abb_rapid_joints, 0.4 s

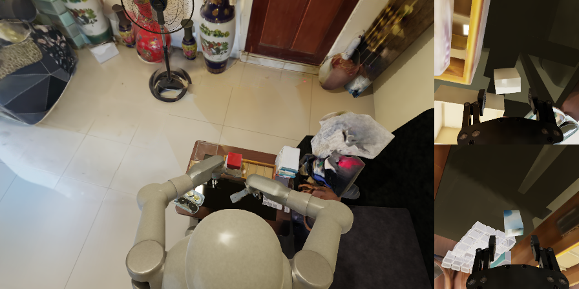R joints 57 32 -99 -87 -23 38 65, 370 -176 82, 9 -18 -98, 90 44 1, 50. L joints -55 11 90 -59 -3 55 -54, 421 58 72, 0 2 -100, -99 -12 0, 60. Camera 69 42 1350, 42 1 -91, 6 -100 1
T_ROB_R: MoveAbsJ [57.0,32.1,-99.3,-87.1,-23.1,38.4,65.4], vmax, fine, tool0;
T_ROB_R: g_MoveTo 50.3;
T_ROB_L: MoveAbsJ [-55.4,10.7,89.8,-59.3,-3.0,54.5,-54.3], vmax, fine, tool0;
T_ROB_L: g_MoveTo 60.2;

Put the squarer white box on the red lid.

T_ROB_R: MoveAbsJ [57.4,30.8,-100.8,-86.1,-23.6,39.2,65.7], vmax, fine, tool0;
T_ROB_R: g_MoveTo 51.0;
T_ROB_L: MoveAbsJ [-55.2,9.4,90.2,-57.4,-2.8,54.8,-54.4], vmax, fine, tool0;
T_ROB_L: g_MoveTo 61.0;
